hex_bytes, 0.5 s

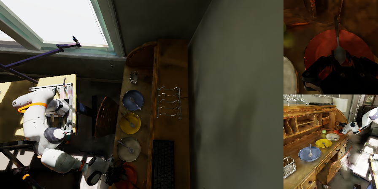R -151 1241 -368, 64 61 -46, -57 -2 -82, 34. Camera 1270, 0 96 28, 100 0 0

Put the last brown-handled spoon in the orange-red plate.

80280C7F87F88037F8FF2
